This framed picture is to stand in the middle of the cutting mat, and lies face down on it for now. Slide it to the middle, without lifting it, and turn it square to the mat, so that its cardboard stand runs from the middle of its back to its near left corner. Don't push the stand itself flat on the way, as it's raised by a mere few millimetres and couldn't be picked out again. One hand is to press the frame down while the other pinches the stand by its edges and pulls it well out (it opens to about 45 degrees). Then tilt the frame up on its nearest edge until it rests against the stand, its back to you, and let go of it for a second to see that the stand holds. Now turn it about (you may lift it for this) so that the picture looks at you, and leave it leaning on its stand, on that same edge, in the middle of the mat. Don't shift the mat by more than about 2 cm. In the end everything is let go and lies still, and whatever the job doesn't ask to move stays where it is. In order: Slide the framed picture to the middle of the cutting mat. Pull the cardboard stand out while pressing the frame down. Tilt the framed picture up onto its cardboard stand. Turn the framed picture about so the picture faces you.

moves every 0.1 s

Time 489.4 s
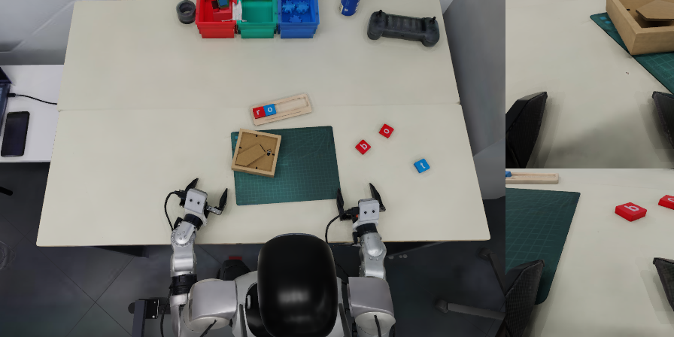C572 R566747319488520597599495514082e564725228 L469749321535531588593499463083e459725234

R489492506497493498460 L502492505498504502460
R479484511494486496460 L504483511496508503460
R465477517490478494460 L507475518494513505460
R457475520488474494460 L508471521492515505460
R453483520486472493463 L508478522491517506463
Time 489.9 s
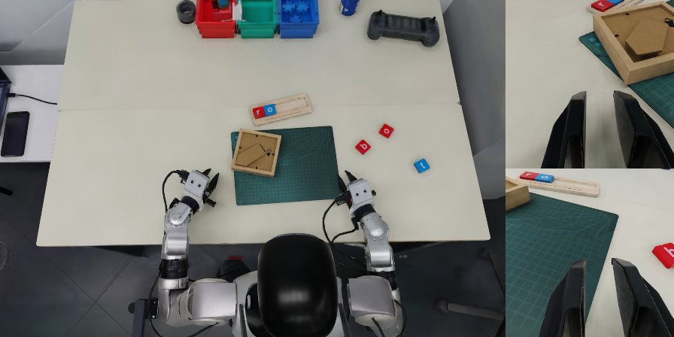C572 R553738327464531588590488541010e572725239 L471739329547539579585505448012e452723245

R454493518484473493480 L508486521489517505479
R456503517483473493500 L508498521488517505500
R457508517483473493500 L506503522488517506500
R459512517483473492500 L505505522489517507500
R459511518483473491500 L503506523490517508500
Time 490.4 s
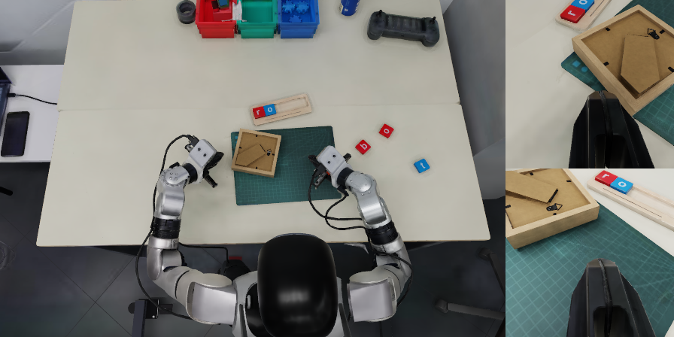C572 R532735337435551557562491578000e577719267 L477736339563553556565502424000e447714266

R464510517485475491500 L502506521491515508500
R470510516486478492500 L500506520491514508500
R478508513489483494500 L498505515493510506500
R485505512492488495500 L498504511495508505500
R494502508496494497500 L497502506497504503500
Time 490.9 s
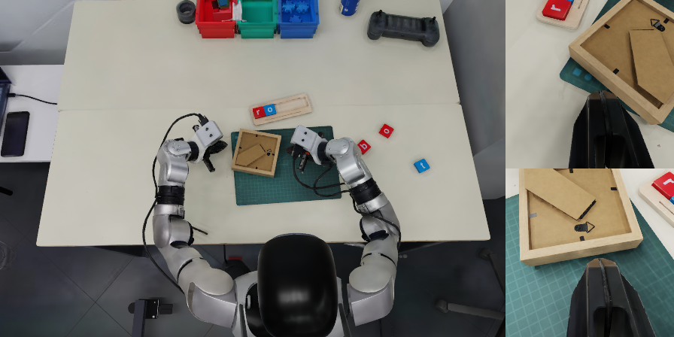C572 R519738341428565526535502594000e569708285 L479738346567564537550498413000e452706280

R500499506 L497498505
R501495505 L497496504
R500492505 L499494504
R500492505 L499493505
R500492506 L500492505
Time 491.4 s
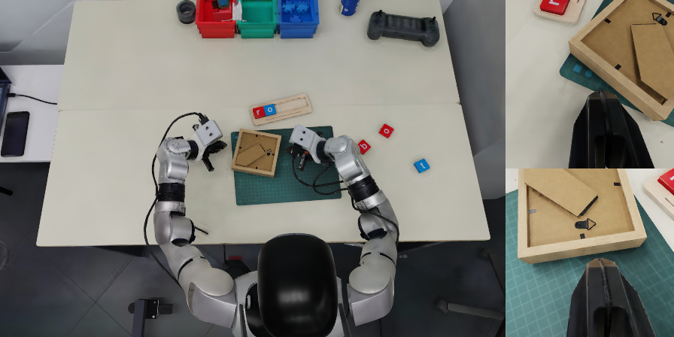C572 R519739341429566524534503594000e568707287 L478739346567565535549497413000e453705282

R500493505 L499494504
R501495504 L499496502
R500497502 L499497501
L499498501
hold
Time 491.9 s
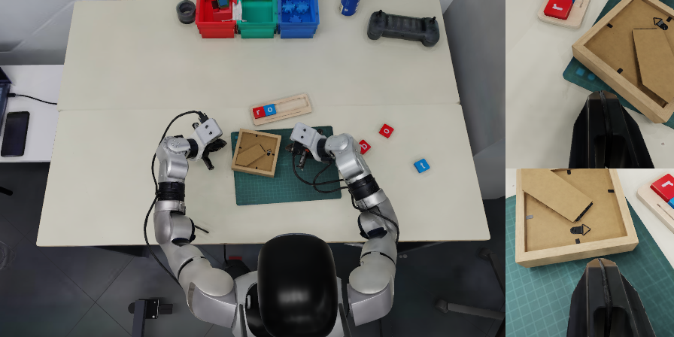C572 R519738343429565525534501594000e568707287 L478738347567565536549498413000e453705282

hold
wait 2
R497513498 L504513498
R494526497 L508526495
R491526498 L512527494
R490520500 L514519495
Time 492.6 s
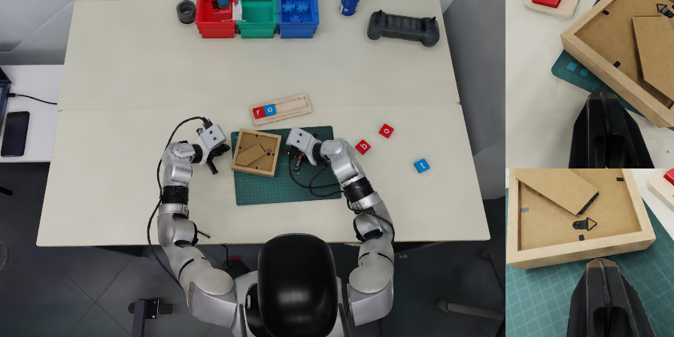C572 R517744342428565525534502594000e566709286 L481744346567565537549498413000e454707281

R490511501 L514509496
R491506501 L513505496
R495502501 L509504496
R497501500 L506503497
R502501498 L511503494499502499500
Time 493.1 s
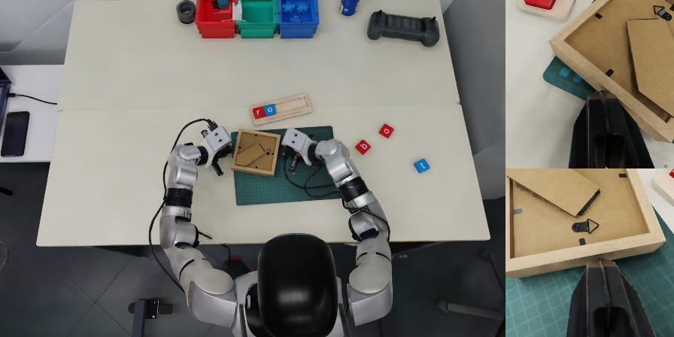C572 R515746343429566525535502594000e564710287 L483745345566565538550499414000e455709279

R507502496 L516504491499504499500
R513502495 L522504488500505499500
R516501495 L524504486500506500500
R518500495 L526503485499506500500
R518500495 L527503485499506500500
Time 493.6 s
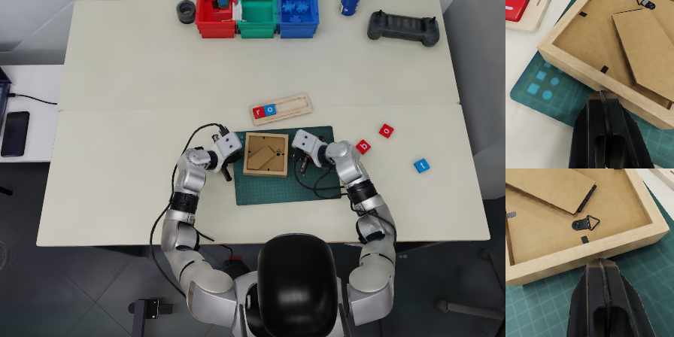C572 R522747342430567526535501594000e568710285 L490746341568565534546500411000e455711278

R518500495 L527504485499506499500
R518500495 L527504484499506499500
R517500494 L527504484499506499500
R517500494 L526504485500506499500
R514500495 L523503486500505500500
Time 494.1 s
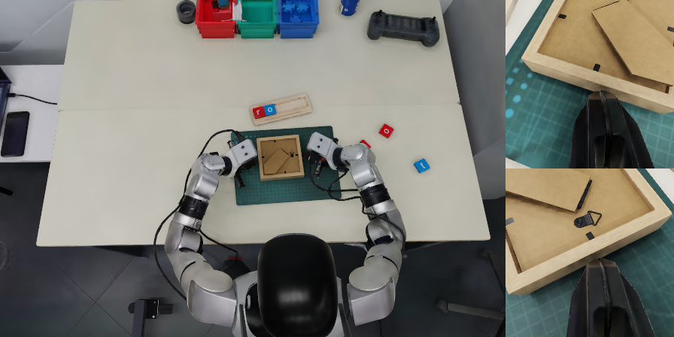C572 R531748340430567526535501594000e573710282 L500747336570565529539499408000e456714276

R512500496 L521503487500505500500
R510500497 L512503490499504499500
R509500497 L504502493499503499500
R510498499 L494493495500500498500
R514496500 L486485495500497498500
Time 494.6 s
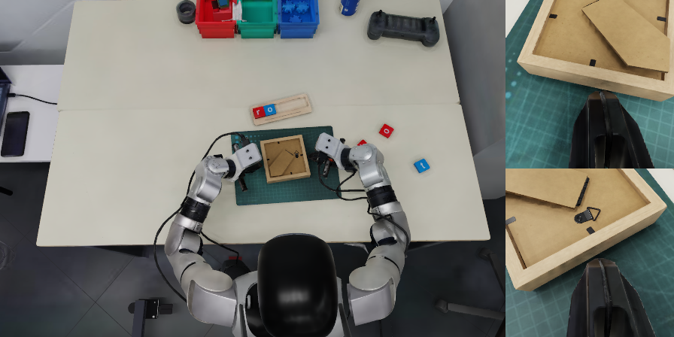C572 R536747340429566525534501594000e575709281 L501746333570565528537500407000e456715275

R512486500500501502500 L490471496501491496540
R509477500501501503500 L498461495502487494540
R504470499502501505500 L509471491502484493540
R501468497501502506500 L514486488502483493527
R490478490502503507500 L519497486502483493514
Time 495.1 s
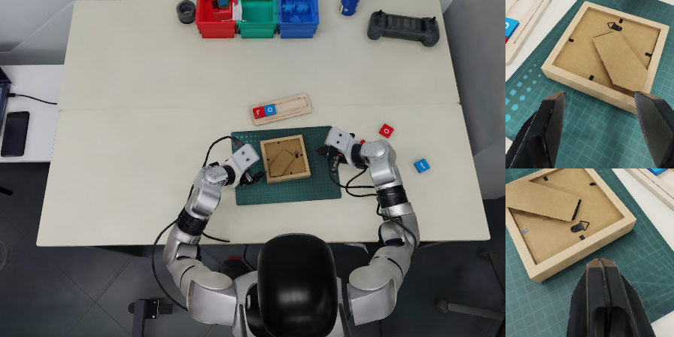C572 R539737340427562528536501593000e579707279 L503735331567559545555500417055e456718270

R481490483502503509500 L520499486503483494500
R477498482503503509500 L518501487503484495500
R478497485504503509500 L515501488503485496500
R483497489503503506500 L510502491503488498500
R487498491502502505500 L509502492502491499500
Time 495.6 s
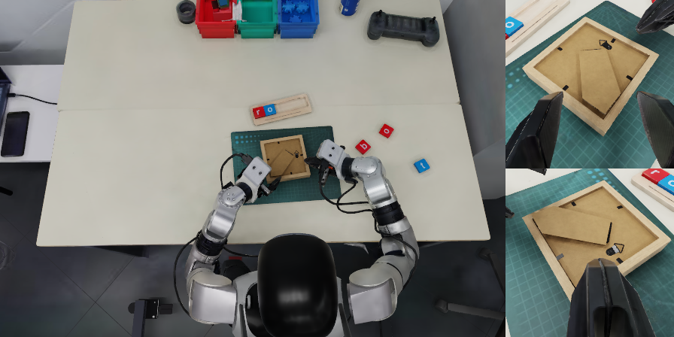C572 R531737334422554533540501592000e580713273 L509735327561551561572498430057e465727263

R493498494501501503500 L506503494501496500500
R497500496 L505503495
R499500498 L503504495
R500501498 L504503495
R500501498 L504503495
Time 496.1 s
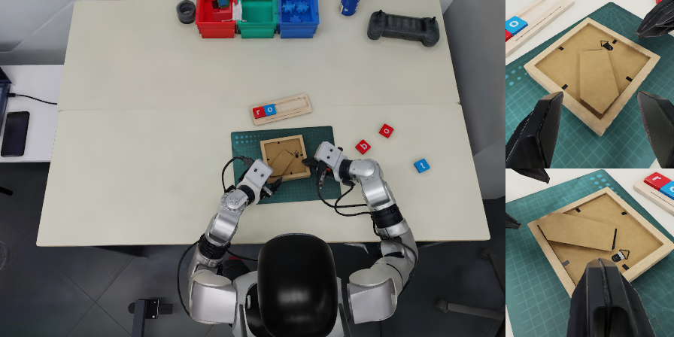C572 R529736333421551534541501591000e580714272 L510735326558551564575500433057e467728262

R500501498 L504503496
L503503496
L502501498
L502500499
hold
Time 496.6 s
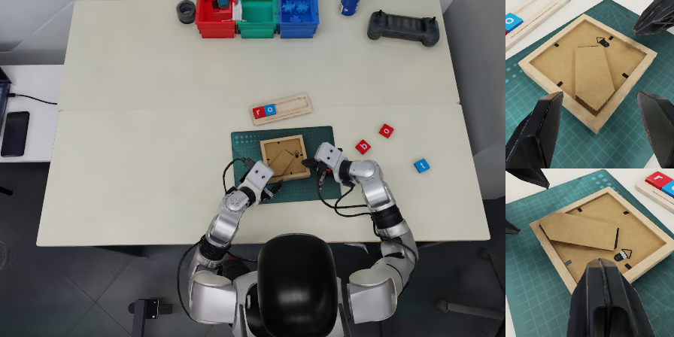C572 R529736332421551534541502591000e580714271 L510736325558551563574499433057e467728261

hold
R510503510499499496500 L490503511498508503460
R519506519498497493500 L481506522496517505460
R524513524496496490500 L473509529494522506460
R524519522495496489500 L475510528493523504475
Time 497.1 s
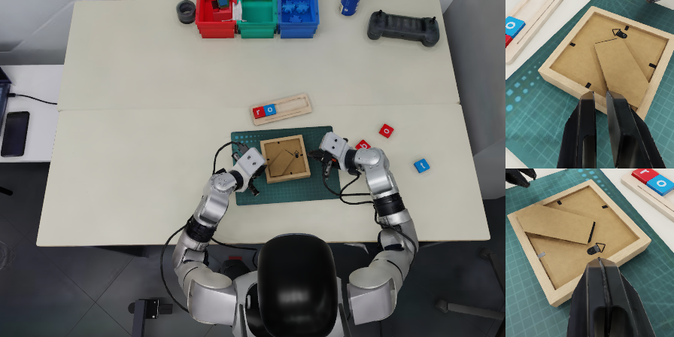C572 R535737339424557531538501593000e579710277 L504737333565558550559503419005e459721270

R513526512495496490500 L484519519493523504491
R502531503496496492500 L494527511493522504500
R495525498497497494500 L502525505495516504500
R492514498499498496500 L504518505498510503500
R491506499 L508508503499504501500
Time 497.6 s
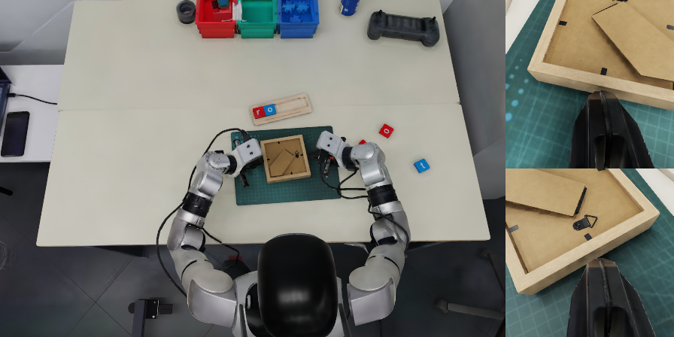C572 R535746341428564526535502594000e575709281 L504747336572565526535498407000e458714278

R490503499 L507501505
R492502498 L505496505
R492501497 L504494504
R493501494 L504494502
R493502490 L504495500
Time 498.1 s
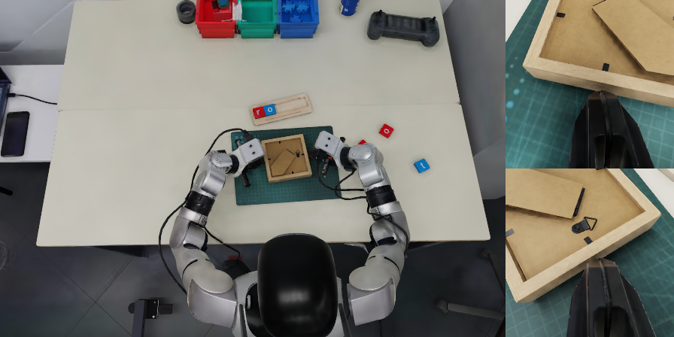C572 R535746341430565528537500593000e575710281 L504748337570567526536498407000e459714279

R494503487499497500500 L505496499
R494502486 L505496497
R494501488 L505496497
R493500489500498502500 L505496497
R496499492500498502500 L501495499
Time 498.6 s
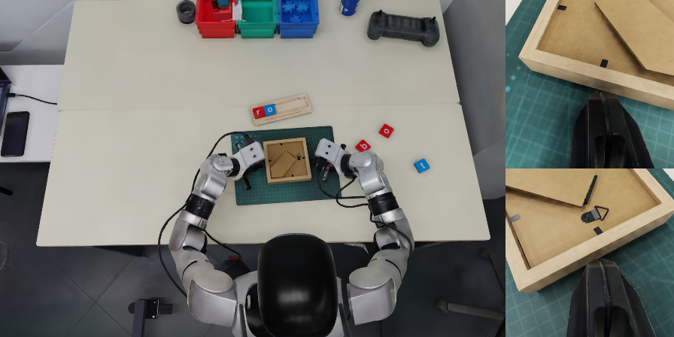C572 R536748336430566527537500593000e577711277 L505749335570567526536499407000e458715277

R499498495500497502500 L497494500
R504495498500497502500 L491485501501499497500
R508493500 L485476502502497497500
R510485502 L487463502503490495540
R509478502501501502500 L493455501503486493540
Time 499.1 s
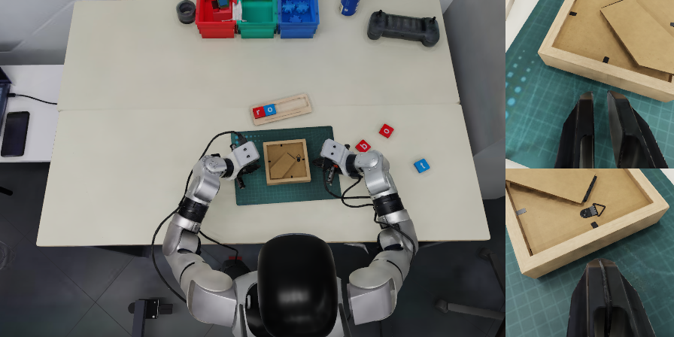C572 R538745335428565526535501594000e579710276 L501743334570565531540500408021e456715275

R505471501501501503500 L504464496504483492540
R502468500501501504500 L510478491504481493527
R492478496502503506500 L514490488504480493514
R482486494503504508500 L515492488505481493500
R476494493504504509500 L512494489505482495500
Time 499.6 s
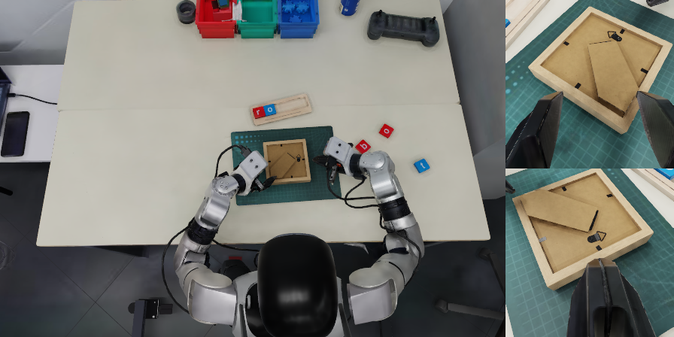C572 R536737334424558530538502592000e581710274 L508737328566555551562498422057e460723267

R476496494504503508500 L510495490505484496500
R482498495503503506500 L506496494504487498500
R487498497502502505500 L504498495502490499500
R493499499502501503500 L502500497501494500500
R496499500 L500501499
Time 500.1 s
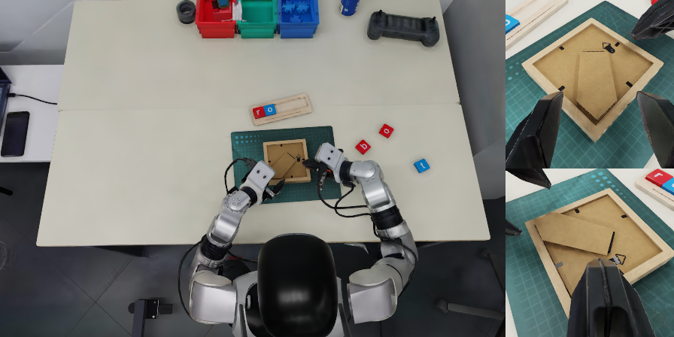C572 R530736332421551534541502591000e580714271 L512736325558551563574499433057e468728261

R498499500
R498499500
hold
hold
hold
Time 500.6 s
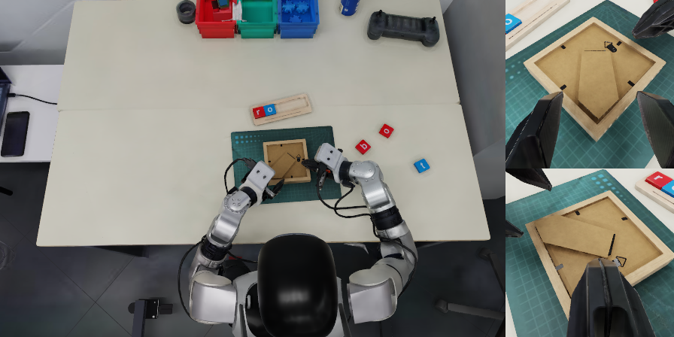C572 R529736332421551535541501591000e580715271 L511736325558551564574499433057e468728261

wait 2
R501510501 L504506505
R502519503500499499500 L509513511
R502522503 L510515513500499500500
R502520501 L509515511
R500515499 L505511506
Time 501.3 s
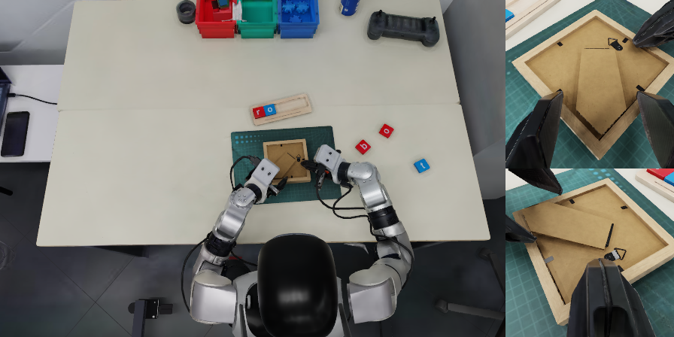C572 R529741333421550535541501591000e578716271 L514741328557552564575499434057e470728262

R501515498 L503508503
R500511498 L502504501
R501509498 L501502500
R502508497497500499500 L500501500500499500476
R502508497497500499500 L500501500500499500476
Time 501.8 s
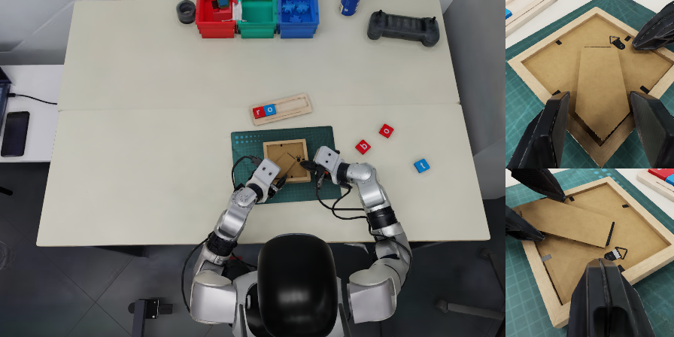C572 R529743333420548535540499592000e577717270 L515743329557551564575499434043e470728261

R502508497497500498500 L500501500500500500487
R502508497496500498500 L500501500500500500495
R502508497496500498500 L500501500500500500495
R502507497497500499500 L500500500500500500495
R502507497 L500498500500500500505
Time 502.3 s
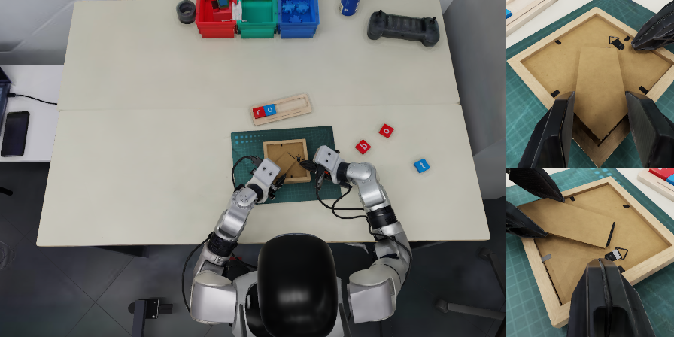C572 R529743333420549535539499592000e577717271 L515743329557551565575499434039e470729261

R502507497 L500496500
R502507497 L501492500
R502507498 L501489501499500501500
R502507498 L502486502
R503507498497501498500 L503484503
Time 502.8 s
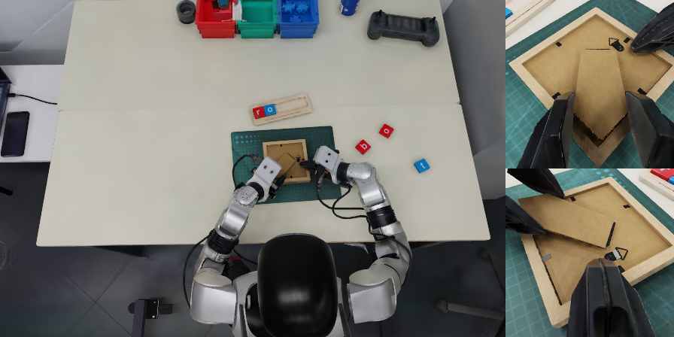C572 R529743333419548534539500592000e577717271 L515741329555554563575500434039e471728264

R502507497498501498500 L504483505
R502507497 L505483506501500499500
R502507497 L506483506
R502507497497500499500 L506483506501500499500
R502507497497500499500 L507484507
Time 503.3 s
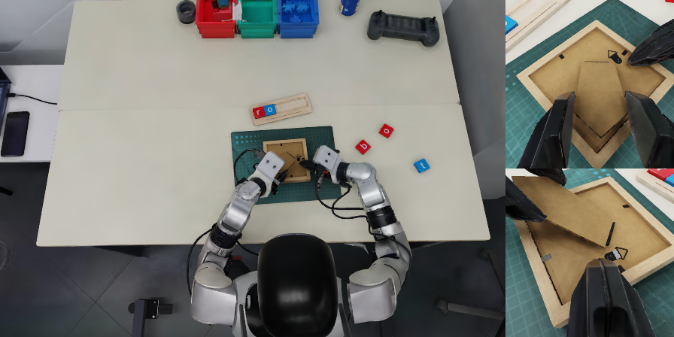C572 R529743334420549535540499592000e577717271 L516737331554556563576500435039e473726268

R502507496497500499500 L508484507
R502507496 L508486507501501499500
R502507496 L508488507
R502507496 L506492505
R501507496 L504496502
